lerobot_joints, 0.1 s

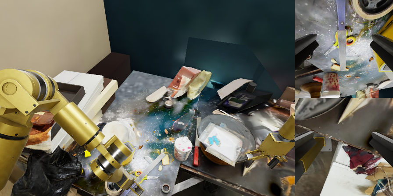R joints -55 33 89 -113 74 135 44, 366 -468 121, -1 1 -100, -1 -100 -1, 91. L joints -42 104 -156 112 -99 -54 -91, 314 104 66, 33 -16 -93, 67 73 11, 91. Camera -28 28 879, 75 2 -66, 3 -100 0
{"right_j1.pos": -54.7, "right_j2.pos": 33.1, "right_j3.pos": 88.6, "right_j4.pos": -113.4, "right_j5.pos": 74.4, "right_j6.pos": 134.7, "right_j7.pos": 44.1, "right_grip.pos": 100, "left_j1.pos": -41.9, "left_j2.pos": 103.8, "left_j3.pos": -155.5, "left_j4.pos": 112.2, "left_j5.pos": -98.7, "left_j6.pos": -53.5, "left_j7.pos": -91.4, "left_grip.pos": 100}

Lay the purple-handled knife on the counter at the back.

{"right_j1.pos": -54.7, "right_j2.pos": 33.1, "right_j3.pos": 88.6, "right_j4.pos": -113.4, "right_j5.pos": 74.4, "right_j6.pos": 134.7, "right_j7.pos": 44.1, "right_grip.pos": 100, "left_j1.pos": -41.6, "left_j2.pos": 104.3, "left_j3.pos": -155.8, "left_j4.pos": 112.7, "left_j5.pos": -98.1, "left_j6.pos": -53.6, "left_j7.pos": -92.8, "left_grip.pos": 55}
